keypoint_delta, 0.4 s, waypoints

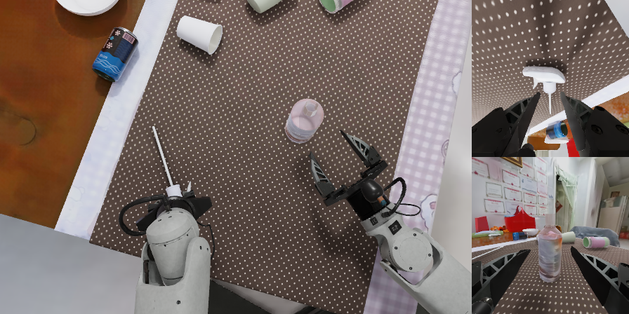R 187 947 211, -55 1 83, 83 1 55, 82. L -135 1004 109, -14 89 43, -95 0 -32, 44. Camera 1068, 0 98 19, 100 0 0

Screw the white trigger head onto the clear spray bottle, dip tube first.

R486500521499501500499500500 L497515505505500501496500499
